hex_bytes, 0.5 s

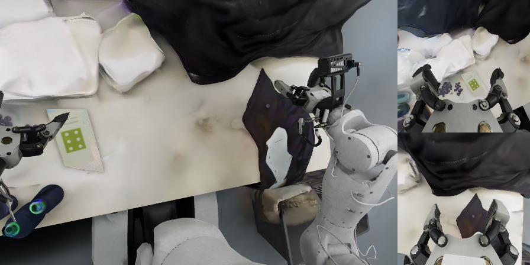R 437 492 140, -19 66 72, 96 -2 26, 111. L -150 455 49, 22 59 78, 96 3 -29, 120. Camera 717, 33 94 -1, 94 -33 0

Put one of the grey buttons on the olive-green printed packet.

59A8B88AA9304E3581633800800800800800800000
